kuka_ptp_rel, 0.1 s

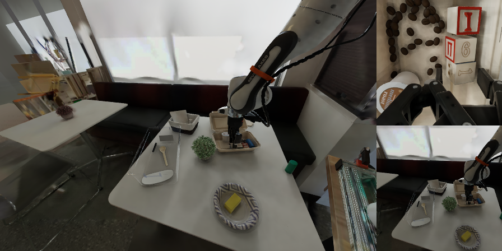R joints -29 35 12 -125 -3 151 -57, 489 -125 42, -11 13 -98, -64 75 17, 50. Camera 334 401 518, 56 -62 -56, -77 -63 -7

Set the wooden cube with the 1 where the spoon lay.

PTP_REL {A1 0.05, A2 0.17, A3 -0.08, A4 0.05, A5 0.01, A6 0.14, A7 -0.03}
GRIP(49.5)
